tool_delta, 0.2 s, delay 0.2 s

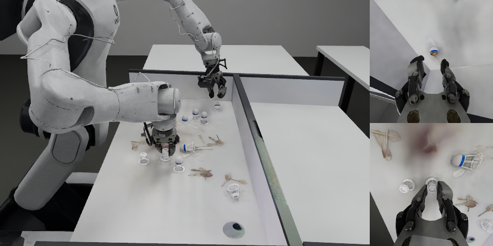R -66 609 918, -1 93 37, 100 0 3, 23. L 150 585 1338, 19 97 -14, -84 23 50, 40. Camera 653, 0 48 88, 100 0 0

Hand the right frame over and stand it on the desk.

R499500506500500500477 L499499500501500500501
